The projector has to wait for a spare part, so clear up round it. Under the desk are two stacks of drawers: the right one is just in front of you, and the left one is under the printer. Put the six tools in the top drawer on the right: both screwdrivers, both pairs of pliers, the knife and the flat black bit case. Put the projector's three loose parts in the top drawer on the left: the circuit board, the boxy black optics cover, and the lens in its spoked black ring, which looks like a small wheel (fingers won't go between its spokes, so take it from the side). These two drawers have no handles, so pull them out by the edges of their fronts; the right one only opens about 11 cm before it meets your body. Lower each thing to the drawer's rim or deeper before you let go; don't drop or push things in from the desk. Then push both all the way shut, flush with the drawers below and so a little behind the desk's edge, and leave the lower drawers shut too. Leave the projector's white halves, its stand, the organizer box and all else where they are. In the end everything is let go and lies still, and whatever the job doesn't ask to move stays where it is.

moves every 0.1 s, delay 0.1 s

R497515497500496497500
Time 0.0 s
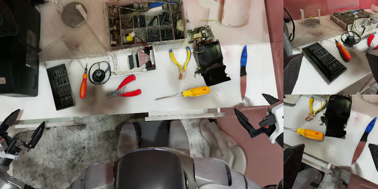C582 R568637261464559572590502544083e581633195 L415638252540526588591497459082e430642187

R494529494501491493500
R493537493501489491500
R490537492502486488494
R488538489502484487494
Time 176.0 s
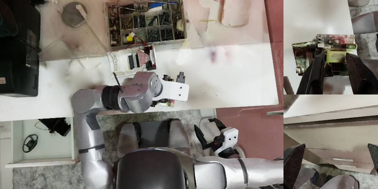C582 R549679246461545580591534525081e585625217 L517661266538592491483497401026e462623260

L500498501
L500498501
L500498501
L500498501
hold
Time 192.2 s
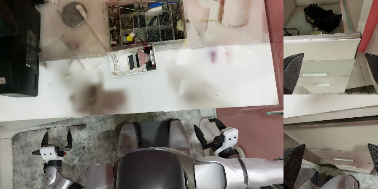C582 R549679246461545580591534525081e585625217 L408694237488539591599510509081e455662181

hold
hold
hold
hold
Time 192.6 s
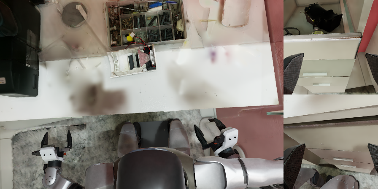C582 R549679246461545580591534525081e585625217 L408694237488539591599510509081e455662181

hold
hold
hold
hold
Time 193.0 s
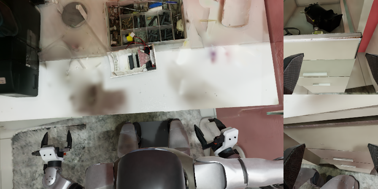C582 R549679246461545580591534525081e585625217 L408694237488539591599510509081e455662181

hold
hold
hold
hold
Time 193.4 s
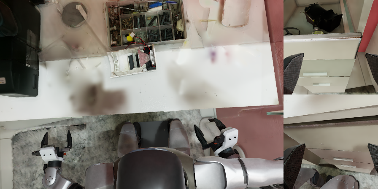C582 R549679246461545580591534525081e585625217 L408694237488539591599510509081e455662181

done
